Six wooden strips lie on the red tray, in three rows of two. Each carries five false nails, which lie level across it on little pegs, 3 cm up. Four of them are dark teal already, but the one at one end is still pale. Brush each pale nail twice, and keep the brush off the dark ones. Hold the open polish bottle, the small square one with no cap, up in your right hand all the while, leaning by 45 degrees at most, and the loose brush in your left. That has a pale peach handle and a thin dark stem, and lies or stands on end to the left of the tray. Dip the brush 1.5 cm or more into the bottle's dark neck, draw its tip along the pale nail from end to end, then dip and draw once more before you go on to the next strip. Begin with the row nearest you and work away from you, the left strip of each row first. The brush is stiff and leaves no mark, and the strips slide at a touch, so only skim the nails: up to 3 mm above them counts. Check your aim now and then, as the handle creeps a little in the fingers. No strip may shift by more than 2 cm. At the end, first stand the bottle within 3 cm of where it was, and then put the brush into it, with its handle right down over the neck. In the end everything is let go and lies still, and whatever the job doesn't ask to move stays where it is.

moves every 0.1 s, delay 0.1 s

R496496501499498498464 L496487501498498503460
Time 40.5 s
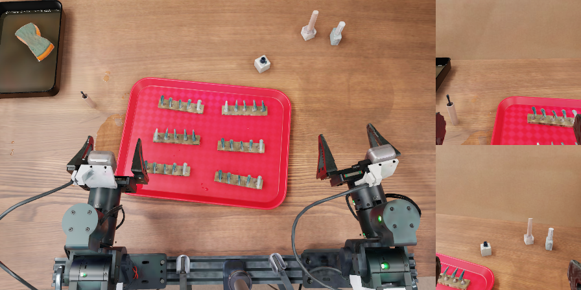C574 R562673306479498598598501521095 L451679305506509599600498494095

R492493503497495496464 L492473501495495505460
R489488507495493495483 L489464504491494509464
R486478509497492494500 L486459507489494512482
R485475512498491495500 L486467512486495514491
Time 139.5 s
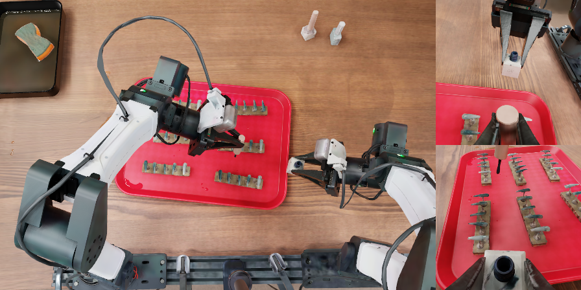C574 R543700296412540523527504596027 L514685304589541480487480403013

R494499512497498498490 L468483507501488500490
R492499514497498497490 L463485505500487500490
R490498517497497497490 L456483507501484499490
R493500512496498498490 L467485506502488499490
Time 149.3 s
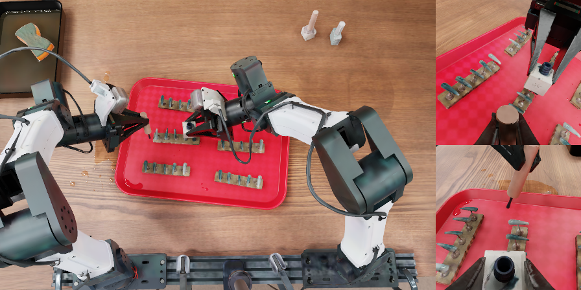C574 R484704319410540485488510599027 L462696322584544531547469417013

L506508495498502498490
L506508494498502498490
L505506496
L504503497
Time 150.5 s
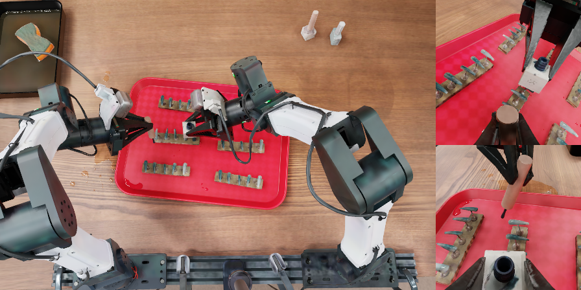C574 R484704319410540485488510599027 L464699320586543528544466417013

hold
L500498504
L500497508500498500490
L500497510501498501490
L500497509
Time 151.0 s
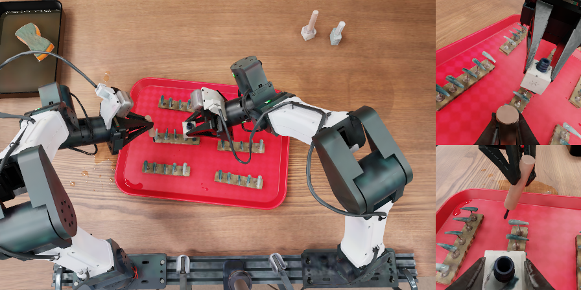C574 R484704319410540485488510599027 L464699321586543529544468416013

L500497508499498500490
L499497509
L499497509500498500490
L500496510501498501490
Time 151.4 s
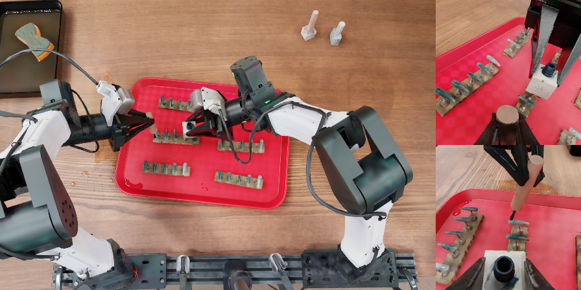C574 R484704319410540485488510599027 L465699323585543530545470416013

L500497509502499501490
L501497508
L500497507503500501490
L500497508505501502490
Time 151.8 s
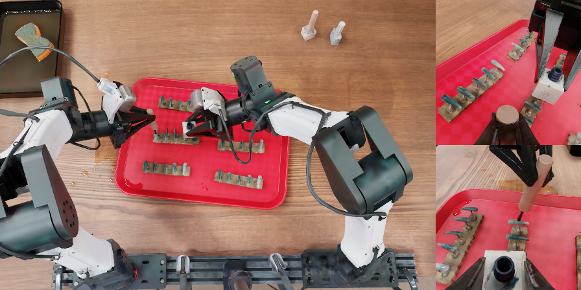C574 R484704319410540485488510599027 L465699325585542532545473415013

L501497507506502503490
L501497507507502503490
L501496508507502503490
L500496507507502503490
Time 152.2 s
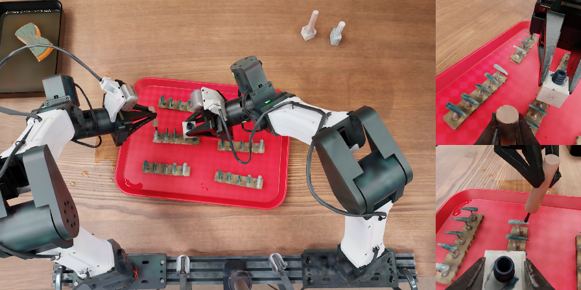C574 R484704319410540485488510599027 L466699327585542532544479413013

L500496508505501502490
L500496509503499501490
L501475508505501501490
L503454506505502501490
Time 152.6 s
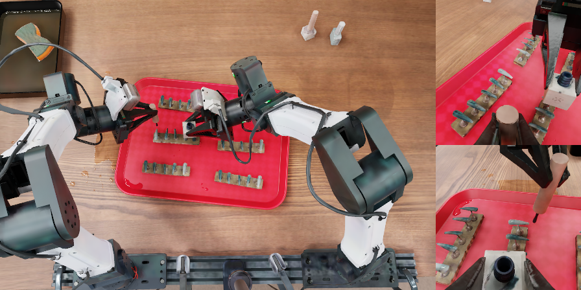C574 R484704319410540485488510599027 L467698328585542533543485411013

L510438503509505501490
L516431500514507501490
L523449492511508499490
L525466488508507498490
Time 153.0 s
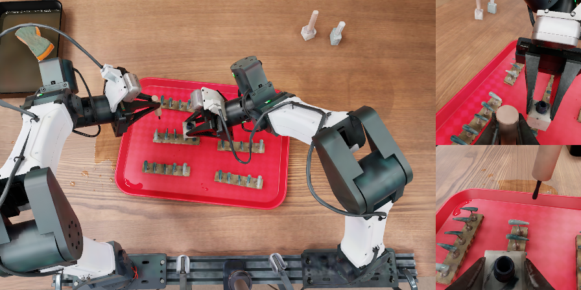C574 R484704319410540485488510599027 L471684326587540530537488408013

L525478490505506498490
L523483491504505499490
L520491492501503499490
L516495494500501500490
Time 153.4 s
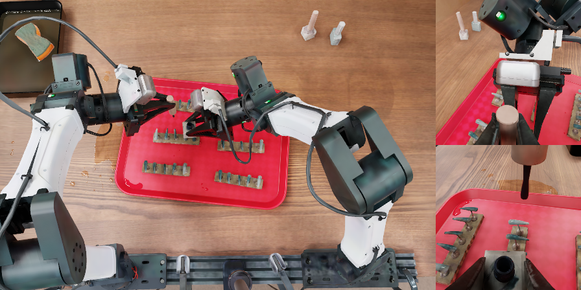C574 R484704319410540485488510599027 L480677323590537525528495404013

L513498496
L510499497498499500490
L507502498499500499490
L504504499500502499490
